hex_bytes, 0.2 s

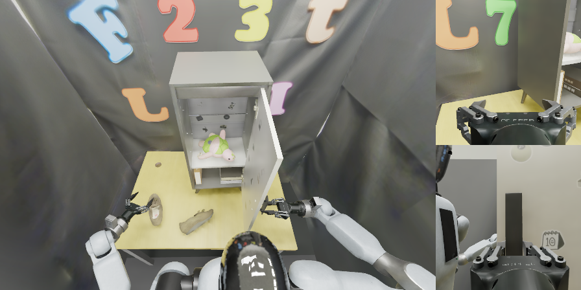R 202 768 318, -98 -17 -4, -4 0 100, 30. L -406 927 459, 32 25 91, 94 0 -34, 102. Camera 1266, 0 74 67, 100 0 0

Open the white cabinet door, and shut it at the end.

8137FD7C181C80C801FFF800800800800800800000
